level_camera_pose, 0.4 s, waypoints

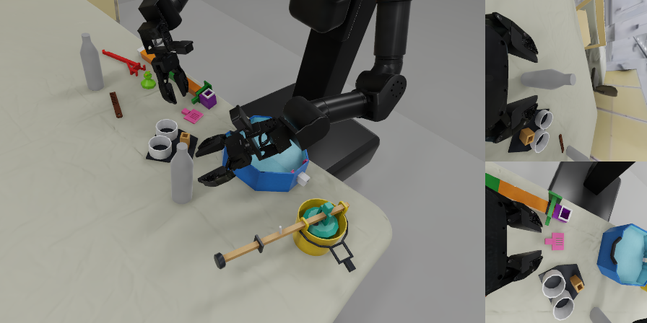R -129 805 1059, 38 91 -19, -46 0 -89, 48. L -41 740 661, -86 50 -14, -16 0 99, 82. Camera 865, 9 72 69, 99 -13 0
R468701515538591481454500411048 L490685415414550486484500599082

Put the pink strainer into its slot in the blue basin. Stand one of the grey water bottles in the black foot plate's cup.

R472712512537591481454500411049 L479691414415550486484500599082
